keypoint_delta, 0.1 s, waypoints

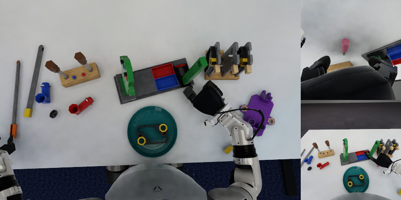R 193 664 163, 13 83 54, -94 -7 33, 82, tips -18 32 125, -20 126 123, -48 41 56. L -485 651 -3, 3 79 61, -100 7 -3, 38, tips 10 53 125, 11 100 132, 47 35 55. Camera 692, 1 98 20, 100 -1 0

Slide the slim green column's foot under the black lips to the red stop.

R495505501506499499495500502t500501500i500499500 L499499500496501502508500501t500501500i500498500
